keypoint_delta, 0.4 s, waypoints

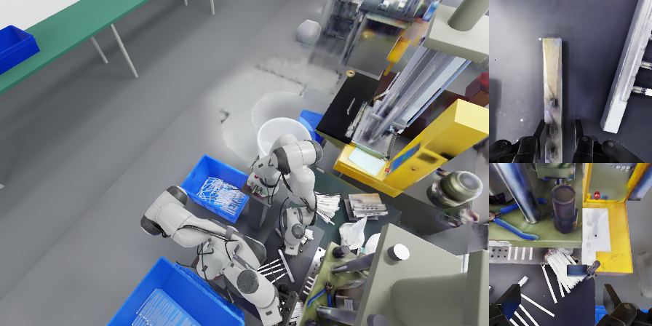R 154 1095 -49, 41 88 -25, -50 -1 -87, 88. L 258 1472 268, -1 100 0, -82 -1 -57, 33. Camera 1555, 0 87 50, 100 0 0

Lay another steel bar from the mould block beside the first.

R500500500502500504498500496 L536430525508501502498500501
